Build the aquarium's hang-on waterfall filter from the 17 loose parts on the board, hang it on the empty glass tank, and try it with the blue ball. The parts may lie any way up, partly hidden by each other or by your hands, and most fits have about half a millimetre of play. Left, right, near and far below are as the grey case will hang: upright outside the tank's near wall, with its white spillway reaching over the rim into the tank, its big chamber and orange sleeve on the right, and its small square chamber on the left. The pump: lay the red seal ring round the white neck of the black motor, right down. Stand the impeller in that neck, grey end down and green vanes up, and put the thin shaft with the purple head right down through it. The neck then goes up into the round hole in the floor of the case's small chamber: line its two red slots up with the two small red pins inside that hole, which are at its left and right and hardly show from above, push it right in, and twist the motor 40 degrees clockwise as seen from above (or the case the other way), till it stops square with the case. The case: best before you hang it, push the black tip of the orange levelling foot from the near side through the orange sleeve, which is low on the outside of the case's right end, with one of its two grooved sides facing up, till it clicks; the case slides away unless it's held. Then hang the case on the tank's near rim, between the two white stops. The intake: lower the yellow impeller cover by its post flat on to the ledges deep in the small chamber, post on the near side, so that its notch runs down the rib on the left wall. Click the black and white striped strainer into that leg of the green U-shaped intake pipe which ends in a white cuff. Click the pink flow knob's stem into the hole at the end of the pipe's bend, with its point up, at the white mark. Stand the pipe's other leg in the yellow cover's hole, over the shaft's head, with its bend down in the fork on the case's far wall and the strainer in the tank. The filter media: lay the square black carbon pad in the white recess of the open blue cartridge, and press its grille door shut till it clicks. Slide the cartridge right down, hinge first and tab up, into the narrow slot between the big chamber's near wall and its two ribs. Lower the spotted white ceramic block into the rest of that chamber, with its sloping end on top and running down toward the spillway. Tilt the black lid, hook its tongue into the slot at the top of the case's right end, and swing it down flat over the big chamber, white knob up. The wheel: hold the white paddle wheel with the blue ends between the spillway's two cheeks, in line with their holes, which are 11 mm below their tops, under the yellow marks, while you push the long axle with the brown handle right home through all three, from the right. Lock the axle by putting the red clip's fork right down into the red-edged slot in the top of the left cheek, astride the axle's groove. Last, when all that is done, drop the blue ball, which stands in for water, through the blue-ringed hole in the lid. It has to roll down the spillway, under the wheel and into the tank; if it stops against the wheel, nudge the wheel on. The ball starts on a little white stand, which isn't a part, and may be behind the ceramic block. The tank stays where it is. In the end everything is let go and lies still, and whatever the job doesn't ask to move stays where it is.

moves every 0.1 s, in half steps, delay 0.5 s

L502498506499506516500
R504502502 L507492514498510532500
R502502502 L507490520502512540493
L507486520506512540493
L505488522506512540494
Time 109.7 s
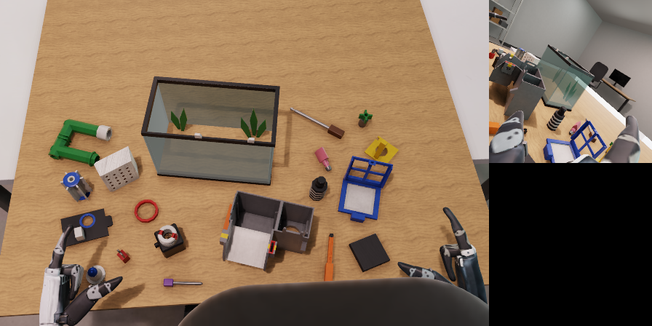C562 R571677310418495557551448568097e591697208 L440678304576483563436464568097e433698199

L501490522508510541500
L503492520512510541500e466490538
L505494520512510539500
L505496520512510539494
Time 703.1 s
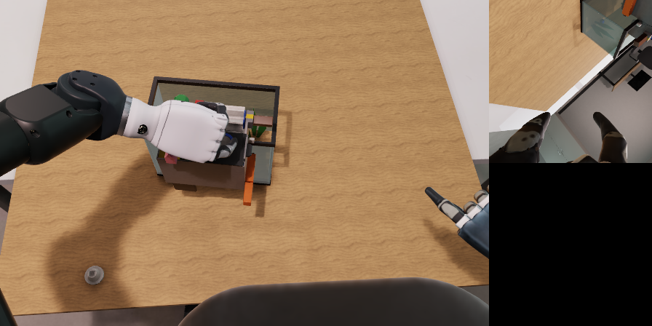C562 R571651317469554578425435515046e643624236 L491652346546566559580499440032e419596291

L450486467493478492506
L444490461489472491506e454484437
L452492465492478494505e463484446
L452494467494480494506
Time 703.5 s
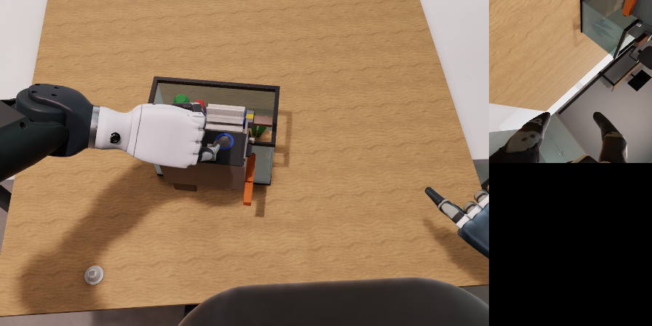C562 R571651317469554578425435515046e643624236 L483647339540569560588491453035e411589282

L448500461491476491506
L454502467491478491500
L454506465491478491506
L450512461491474491506
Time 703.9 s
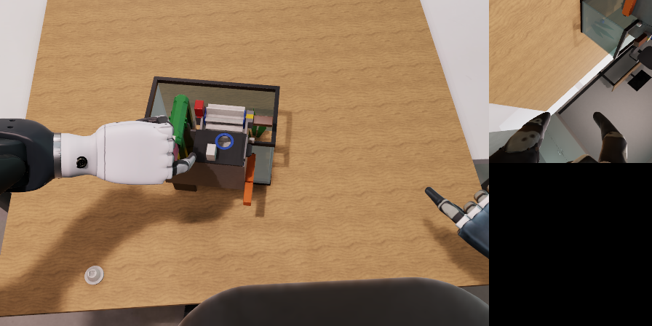C562 R571651317469554578425435515046e643624236 L473645332533572561594484469038e401586271

L452514465491478491500
L452516465491478491500
L448524461491474491500
L454522463491476491500
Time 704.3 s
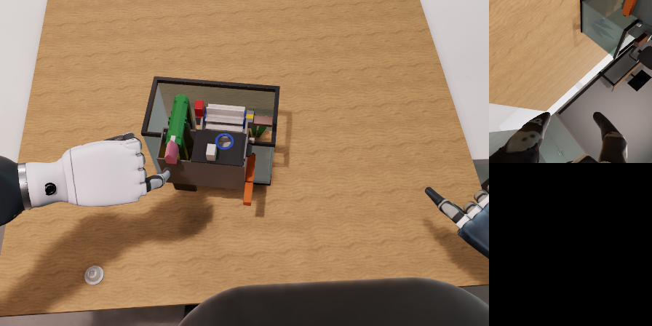C562 R571651317469554578425435515046e643624236 L465646325527574561596478484042e394587261

L454526465491478491500
L452532465491476491500e472538438
L452536463491476491500e474540438
L469524476492486494500
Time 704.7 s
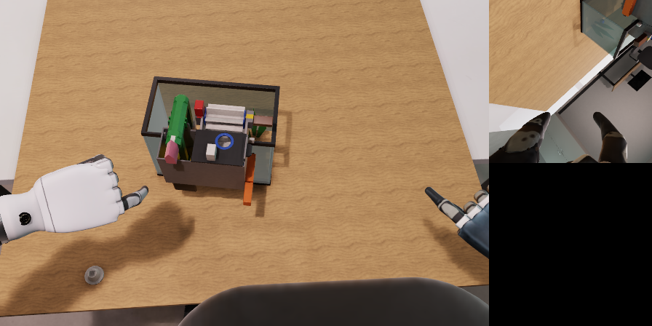C562 R571651317469554578425435515046e643624236 L456650318521578559596473501045e387590250

L475522480494490496500
L479520483496490496500
L477520483496490496500
L481520483496492498500
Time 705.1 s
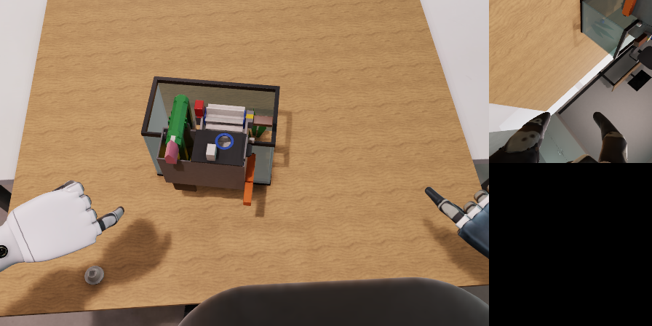C562 R571651317469554578425435515046e643624236 L447655311516581557593468518045e382595239

L485516487496492498500
L489512489498494498500
L491510491498496498500
L489510491498496500500
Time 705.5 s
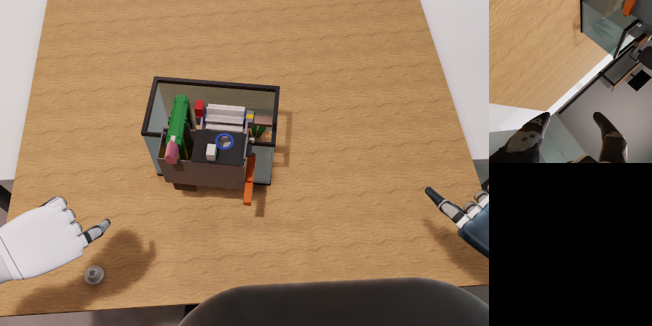C562 R571651317469554578425435515046e643624236 L442659307515582555590466527045e380598233

L489510491498496500500
L491508491500496498500
L494506496
L498504498
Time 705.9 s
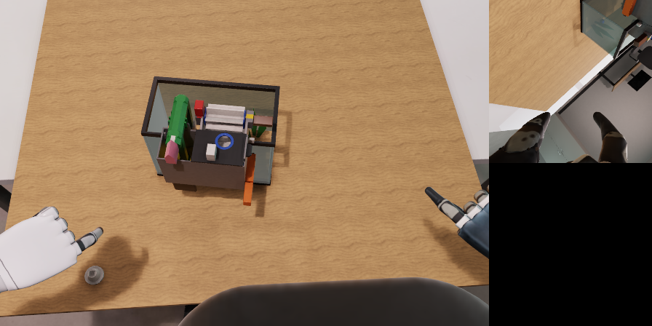C562 R571651317469554578425435515046e643624236 L439662305513583554588465532045e380600230

hold
hold
hold
hold
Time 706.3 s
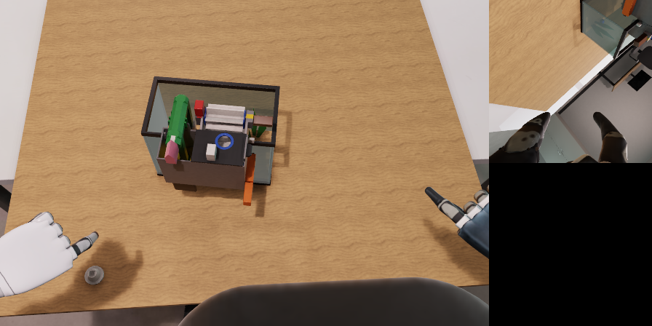C562 R571651317469554578425435515046e643624236 L437664304512584553587465535045e379600228

hold
hold
hold
hold
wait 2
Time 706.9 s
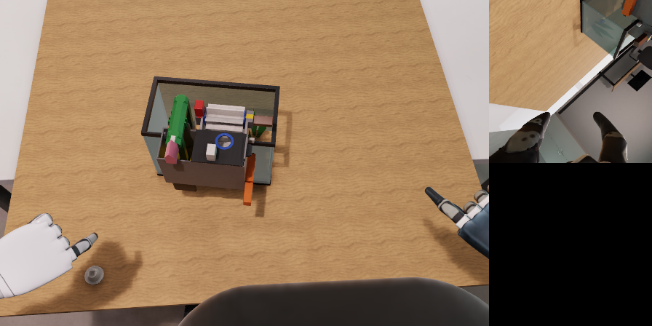C562 R571651317469554578425435515046e643624236 L437664303512584554587465535045e379600228

hold
hold
hold
hold
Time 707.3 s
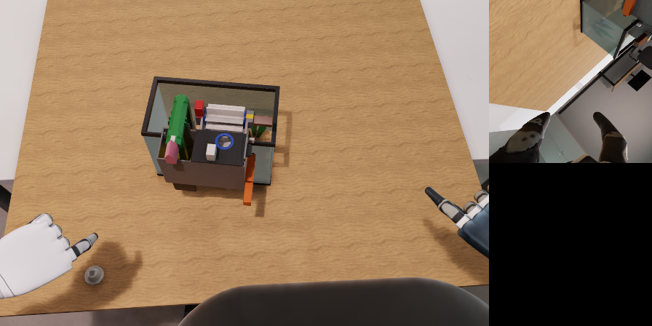C562 R571651317469554578425435515046e643624236 L437664303512584554587465535045e379600228

hold
hold
hold
hold
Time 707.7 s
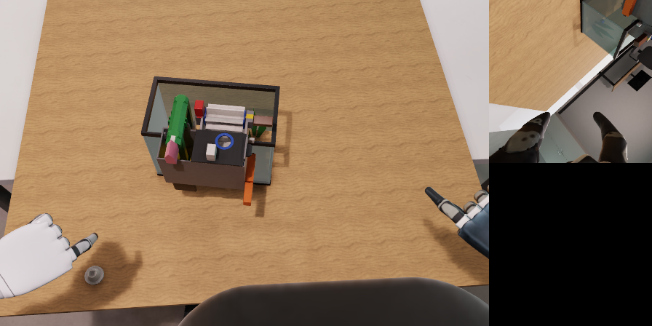C562 R571651317469554578425435515046e643624236 L437664303512584554587465535045e379600228

hold
hold
hold
hold
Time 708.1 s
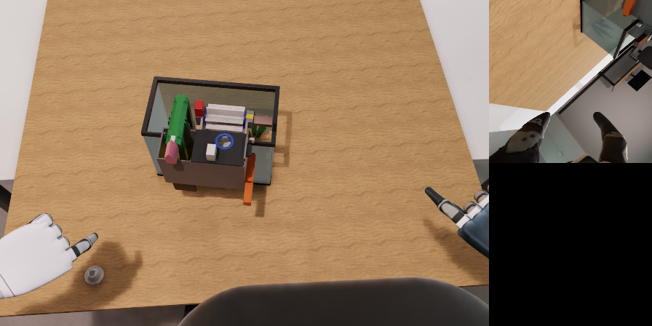C562 R571651317469554578425435515046e643624236 L437664303512584554587465535045e379600228

done
